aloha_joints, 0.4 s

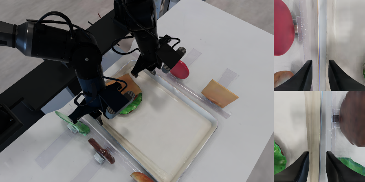R joints 52 107 -71 -20 64 61, 261 -81 72, 21 -21 -95, -1 -98 22, 20. L joints -41 99 -62 15 59 -47, 266 143 71, 12 18 -98, -2 -98 -18, 20. Camera 444 -132 544, -32 33 -89, 75 67 -2
[-0.712, 1.729, -1.082, 0.265, 1.026, -0.813, 0.20, 0.900, 1.866, -1.244, -0.357, 1.111, 1.070, 0.20]

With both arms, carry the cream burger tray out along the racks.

[-0.707, 1.754, -1.051, 0.278, 0.970, -0.823, 0.20, 0.893, 1.885, -1.203, -0.376, 1.059, 1.087, 0.20]
